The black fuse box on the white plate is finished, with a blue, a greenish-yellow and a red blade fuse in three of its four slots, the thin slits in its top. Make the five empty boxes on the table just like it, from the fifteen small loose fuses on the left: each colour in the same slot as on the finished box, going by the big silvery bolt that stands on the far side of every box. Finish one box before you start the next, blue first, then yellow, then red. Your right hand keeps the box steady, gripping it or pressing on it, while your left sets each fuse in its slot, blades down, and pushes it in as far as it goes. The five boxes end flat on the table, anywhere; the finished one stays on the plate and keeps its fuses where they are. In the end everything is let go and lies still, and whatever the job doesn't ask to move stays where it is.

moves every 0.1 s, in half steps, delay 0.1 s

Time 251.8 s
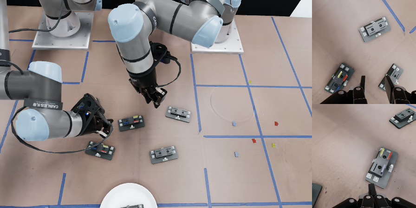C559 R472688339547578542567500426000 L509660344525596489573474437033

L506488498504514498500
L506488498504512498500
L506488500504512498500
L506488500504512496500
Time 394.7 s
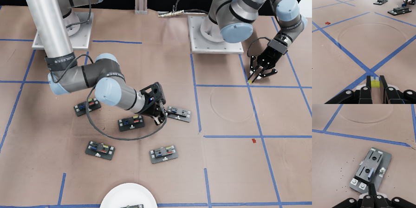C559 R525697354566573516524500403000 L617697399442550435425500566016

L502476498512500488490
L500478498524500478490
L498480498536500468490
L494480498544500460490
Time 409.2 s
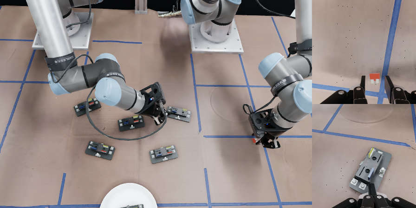C559 R525697354566573516524500403000 L607695329500600500484500599032

L500504502
L500504502
L500504502
L500504502
L500504502
L500504502
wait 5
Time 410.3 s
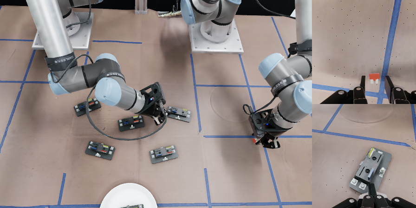C559 R525697354566573516524500403000 L607696330500600500483500599032

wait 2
L500502498500498500500
L500504498500496500500
L500506498500494500500
L500508498500492500500
L500508498500492500500
L500508498500492500500
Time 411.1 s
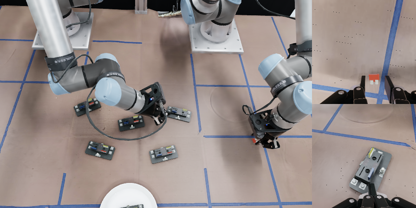C559 R525697354566573516524500403000 L607696329500600500481499598032

L498508498500492500500
L498508500
L498508500
L498508500
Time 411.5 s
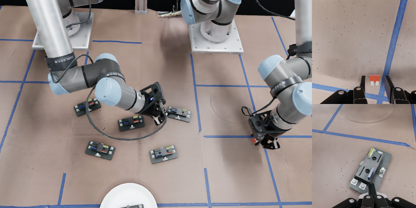C559 R525697354566573516524500403000 L607697329500600500478499598032

L498508500
L500508500
L500508500
L500508500
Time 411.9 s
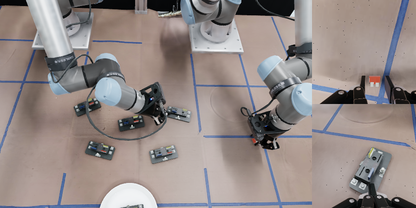C559 R525697354566573516524500403000 L607698329500600500477499597032

L500506498
L500506498
L500504498
L500502500
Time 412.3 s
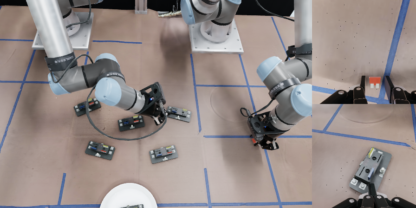C559 R525697354566573516524500403000 L607699329500600501477499597032

hold
hold
hold
L500500500500500500468
L500498498500500500468
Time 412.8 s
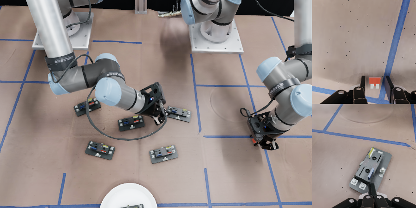C559 R525697354566573516524500403000 L607699329500600501477499597032

L500498498500500500468
hold
L498500500500500500475
L500494498500500500484
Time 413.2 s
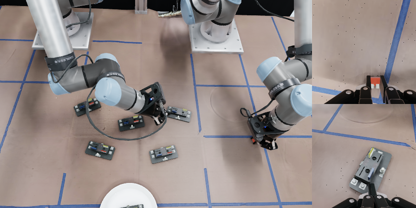C559 R525697354566573516524500403000 L607699329500600501477499597017

L500494498500500498484
L500494498500500498484
L500494498
L500494498
L500494496
L500496498
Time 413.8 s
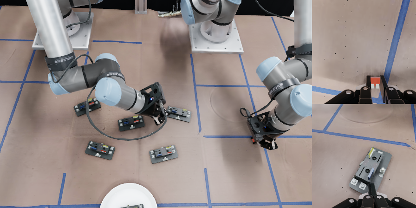C559 R525697354566573516524500403000 L607699329500600501477499597017

L500492498
L500490498
L500490498498470502490
L500492498498440502490
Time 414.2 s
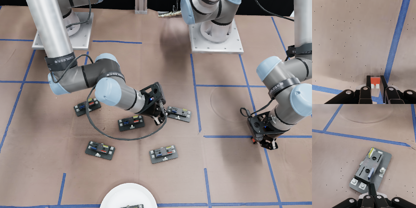C559 R525697354566573516524500403000 L607698329500600501477499597017

L500496500498412500490
L500498500500394500490
L500502500500414500490
L500506500500438500490
